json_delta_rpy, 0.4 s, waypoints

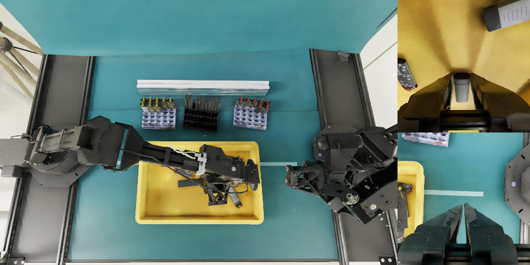R -54 -265 181, 53 2 -85, 3 -100 0, 1. L -85 -1 15, -4 37 -93, -99 -10 0, 20. Camera -158 24 806, 29 -1 -96, 0 -100 1

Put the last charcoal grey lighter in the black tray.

{"right": {"position": {"x": 0.2, "y": 0.1, "z": -0.1}, "rotation": {"roll": 0.0, "pitch": 0.0, "yaw": -0.1}, "grip": 0.03}, "left": {"position": {"x": 20.2, "y": 12.4, "z": 70.9}, "rotation": {"roll": -10.5, "pitch": 1.7, "yaw": -0.4}, "grip": 0.06}}
